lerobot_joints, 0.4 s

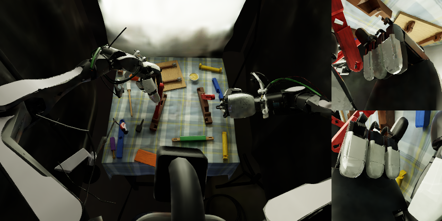R joints -47 -58 85 -74 68 -72, 452 -220 47, 25 3 -97, 20 -98 2, 36, tips 45 103 68, 46 41 74, 24 75 6, 38 73 -9, 50 73 -26. L joints 15 -70 81 -15 35 34, 432 61 89, -49 -78 -40, 81 -22 -55, 31, tips 38 -100 72, 39 -43 75, 23 -73 11, 38 -73 -4, 48 -73 -18. Camera -12 25 755, 50 1 -86, 3 -100 1
{"right_j1.pos": -47.3, "right_j2.pos": -58.4, "right_j3.pos": 84.8, "right_j4.pos": -73.9, "right_j5.pos": 68.3, "right_j6.pos": -72.3, "right_grip.pos": 37, "right_thumb_x.pos": 44.6, "right_thumb_y.pos": 103.0, "right_thumb_z.pos": 67.9, "right_index_x.pos": 46.0, "right_index_y.pos": 40.7, "right_index_z.pos": 74.0, "right_middle_x.pos": 23.9, "right_middle_y.pos": 75.5, "right_middle_z.pos": 5.6, "right_ring_x.pos": 38.2, "right_ring_y.pos": 72.9, "right_ring_z.pos": -8.8, "right_little_x.pos": 49.6, "right_little_y.pos": 72.7, "right_little_z.pos": -26.0, "left_j1.pos": 15.2, "left_j2.pos": -70.4, "left_j3.pos": 81.3, "left_j4.pos": -14.6, "left_j5.pos": 34.7, "left_j6.pos": 33.8, "left_grip.pos": 32, "left_thumb_x.pos": 38.0, "left_thumb_y.pos": -100.2, "left_thumb_z.pos": 72.1, "left_index_x.pos": 38.8, "left_index_y.pos": -43.4, "left_index_z.pos": 74.7, "left_middle_x.pos": 23.0, "left_middle_y.pos": -72.7, "left_middle_z.pos": 11.3, "left_ring_x.pos": 38.2, "left_ring_y.pos": -72.6, "left_ring_z.pos": -3.5, "left_little_x.pos": 47.6, "left_little_y.pos": -73.1, "left_little_z.pos": -18.3}

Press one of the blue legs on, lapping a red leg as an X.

{"right_j1.pos": -47.1, "right_j2.pos": -59.8, "right_j3.pos": 86.2, "right_j4.pos": -74.2, "right_j5.pos": 70.5, "right_j6.pos": -72.7, "right_grip.pos": 35, "right_thumb_x.pos": 44.6, "right_thumb_y.pos": 102.5, "right_thumb_z.pos": 67.8, "right_index_x.pos": 46.0, "right_index_y.pos": 41.3, "right_index_z.pos": 73.9, "right_middle_x.pos": 23.9, "right_middle_y.pos": 75.5, "right_middle_z.pos": 5.6, "right_ring_x.pos": 38.2, "right_ring_y.pos": 72.9, "right_ring_z.pos": -8.8, "right_little_x.pos": 49.6, "right_little_y.pos": 72.7, "right_little_z.pos": -26.0, "left_j1.pos": 15.2, "left_j2.pos": -70.4, "left_j3.pos": 81.3, "left_j4.pos": -14.6, "left_j5.pos": 34.7, "left_j6.pos": 33.8, "left_grip.pos": 39, "left_thumb_x.pos": 38.1, "left_thumb_y.pos": -99.5, "left_thumb_z.pos": 72.0, "left_index_x.pos": 38.8, "left_index_y.pos": -44.0, "left_index_z.pos": 74.5, "left_middle_x.pos": 23.0, "left_middle_y.pos": -72.7, "left_middle_z.pos": 11.3, "left_ring_x.pos": 38.2, "left_ring_y.pos": -72.6, "left_ring_z.pos": -3.5, "left_little_x.pos": 47.6, "left_little_y.pos": -73.1, "left_little_z.pos": -18.3}
